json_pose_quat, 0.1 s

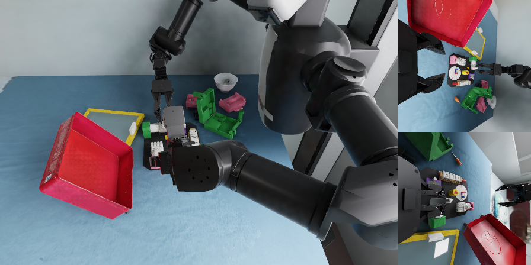R 447 -58 76, -6 74 -67, 99 10 2, 18. L 401 205 153, 23 -68 -69, -97 -24 -8, 62. Camera 315 703 724, -1 -73 -68, -100 1 0
{"right": {"position": [0.447, -0.058, 0.076], "rotation": [0.298, -0.609, -0.680, -0.279], "gripper": 0.018}, "left": {"position": [0.401, 0.205, 0.153], "rotation": [0.212, 0.717, -0.577, 0.328], "gripper": 0.062}}

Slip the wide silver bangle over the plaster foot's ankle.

{"right": {"position": [0.444, -0.054, 0.076], "rotation": [0.259, -0.623, -0.699, -0.238], "gripper": 0.000}}
